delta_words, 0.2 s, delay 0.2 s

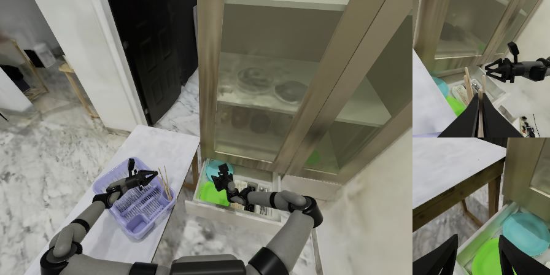R 56 917 540, -51 44 74, 85 11 52, 42. L -244 794 479, 88 7 46, 44 -44 -78, 3. Camera 986, 0 74 67, 100 0 0

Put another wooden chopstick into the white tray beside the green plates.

R left 40 up 46 near 14 tipaway 4 ccw 6 tipleft 2 open 1 L left 6 up 29 away 6 tipaway 0 close 2
